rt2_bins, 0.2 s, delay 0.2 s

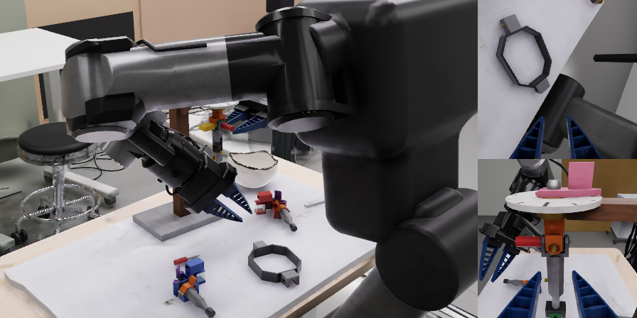R 393 -46 269, -3 99 -15, 100 4 2, 33. L 238 75 164, -35 -62 -70, -52 -49 70, 22. Camera -554 884 768, 65 -65 -40, -71 -70 0

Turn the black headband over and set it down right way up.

0 128 128 128 128 128 128 172 123 132 108 144 115 114 199
